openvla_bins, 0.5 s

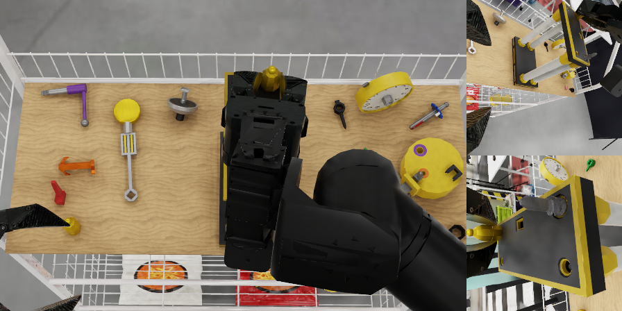R 44 -88 865, 10 -48 87, -99 -13 4, 20. L -179 120 850, 78 -10 62, 17 98 -5, 78. Camera 1025, 0 -35 -94

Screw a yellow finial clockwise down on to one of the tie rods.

127 128 128 128 143 169 0 128 128 128 128 128 128 212
